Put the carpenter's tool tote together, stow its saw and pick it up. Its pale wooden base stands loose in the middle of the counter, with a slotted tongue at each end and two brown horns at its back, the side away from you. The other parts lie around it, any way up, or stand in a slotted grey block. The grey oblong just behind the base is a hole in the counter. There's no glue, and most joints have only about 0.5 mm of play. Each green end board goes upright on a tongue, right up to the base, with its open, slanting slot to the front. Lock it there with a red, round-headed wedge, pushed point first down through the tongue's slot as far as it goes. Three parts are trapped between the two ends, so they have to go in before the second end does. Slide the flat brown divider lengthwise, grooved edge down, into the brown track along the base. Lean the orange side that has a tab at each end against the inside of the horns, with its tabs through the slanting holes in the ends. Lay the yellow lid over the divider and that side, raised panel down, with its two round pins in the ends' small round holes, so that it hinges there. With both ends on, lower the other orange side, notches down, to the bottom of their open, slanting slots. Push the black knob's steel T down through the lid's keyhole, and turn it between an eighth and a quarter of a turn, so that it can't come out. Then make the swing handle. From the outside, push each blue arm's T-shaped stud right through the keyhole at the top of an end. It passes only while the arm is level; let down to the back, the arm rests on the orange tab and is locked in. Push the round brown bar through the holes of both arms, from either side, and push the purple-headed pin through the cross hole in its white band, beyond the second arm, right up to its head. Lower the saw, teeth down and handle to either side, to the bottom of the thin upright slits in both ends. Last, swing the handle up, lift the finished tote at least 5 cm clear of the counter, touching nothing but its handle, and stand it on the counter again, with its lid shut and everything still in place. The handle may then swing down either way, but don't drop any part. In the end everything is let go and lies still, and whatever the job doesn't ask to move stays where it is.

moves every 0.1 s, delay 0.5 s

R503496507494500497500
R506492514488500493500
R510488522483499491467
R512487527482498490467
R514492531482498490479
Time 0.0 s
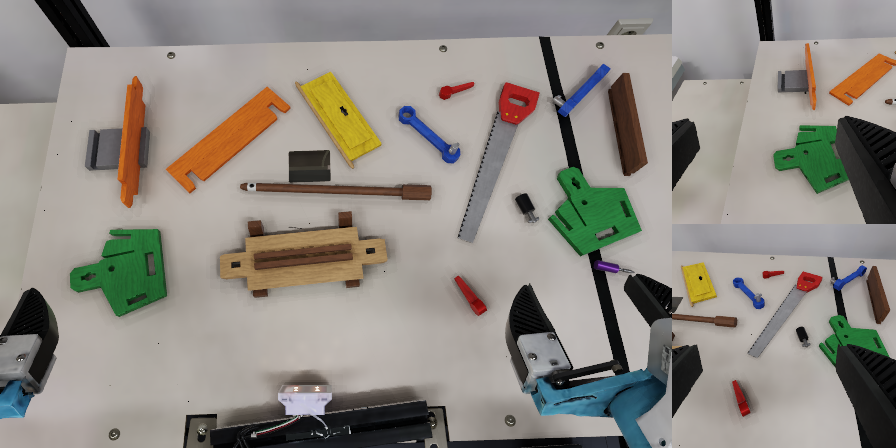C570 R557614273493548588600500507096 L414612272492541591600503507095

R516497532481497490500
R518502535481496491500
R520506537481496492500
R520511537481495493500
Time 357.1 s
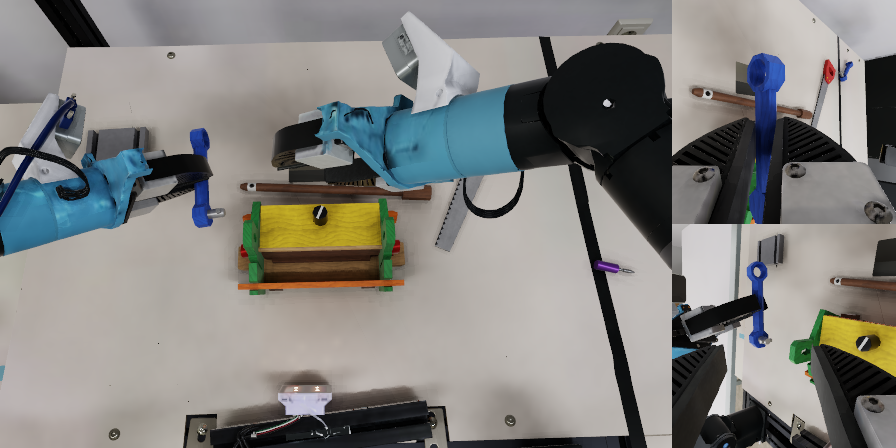C570 R491604299427566519568573510060 L462623308566555552562422504013

R543512483502508486500 L501509498
R532510488501506489500 L501507499
R533510489501507489500 L501507499
R536511488502508489500 L500506499
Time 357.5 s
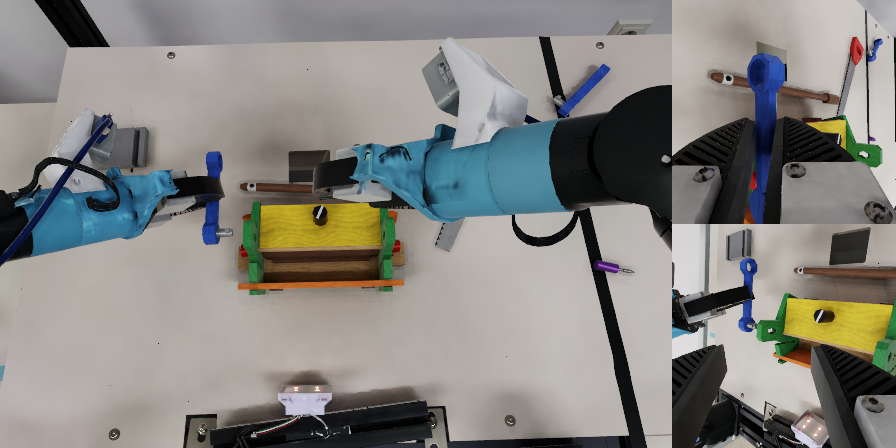C570 R502605293437574524578562510060 L463633306564562546569428502013

R540511487503509488500 L500504499
R532510490502508491500 L500502499
R528509493501507492500
R525508494501507493500
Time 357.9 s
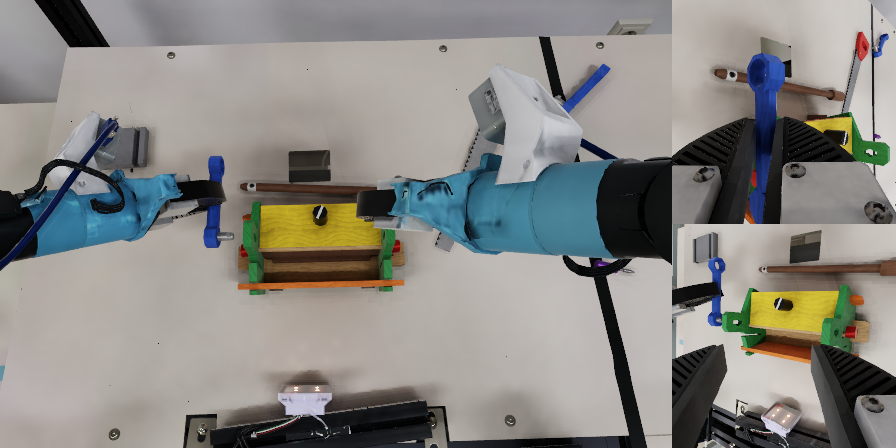C570 R512605288449580531585552507060 L463634306563563544570428502013

R524508494500506493500
R521508495500506494500
R518508496500505495500
R515508496500504496500
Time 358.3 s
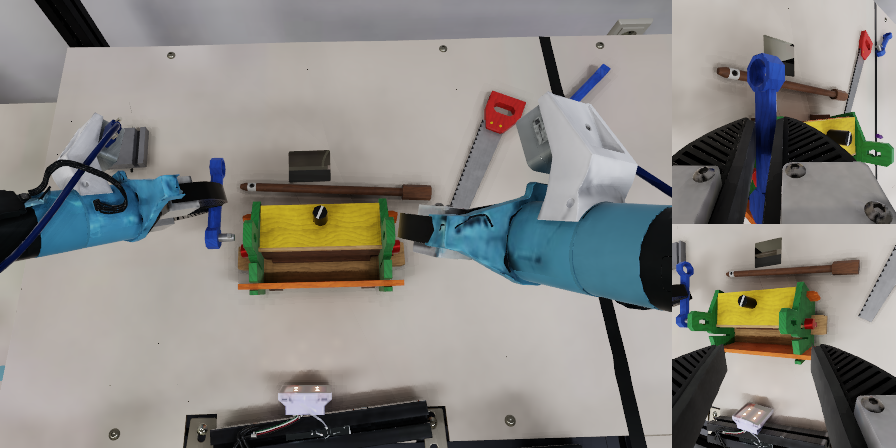C570 R523606285460583538590543503060 L463635306563564544570429503013

R514507497500504496500
R513507497499504497500
R513507497499504497500
R512507497499503497500
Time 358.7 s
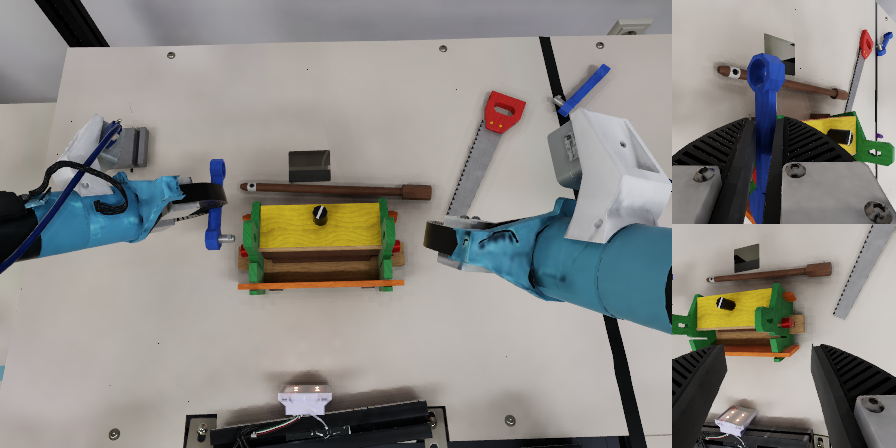C570 R529607283467584542593537499060 L463636306563564544570429503013

R509507498499503497500
R506507499499502498500
R504507499
R503507499
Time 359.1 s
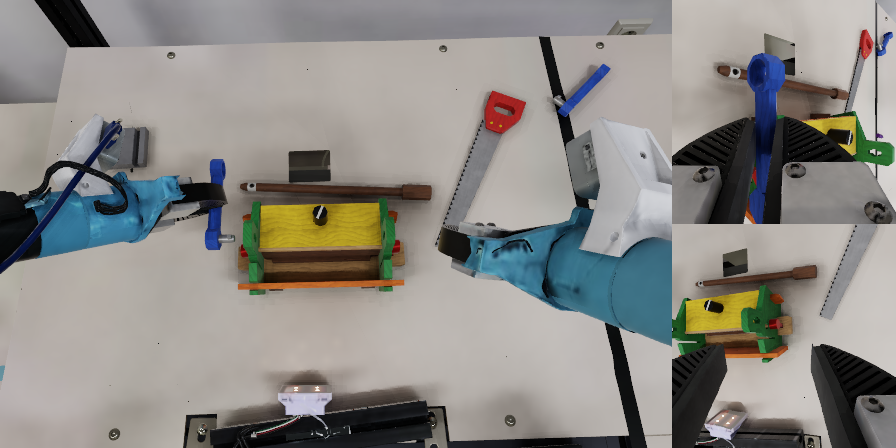C570 R532607282470584545594535497060 L463636306563564544570429503013

R502506499
R502506500
R502504500
R501502501
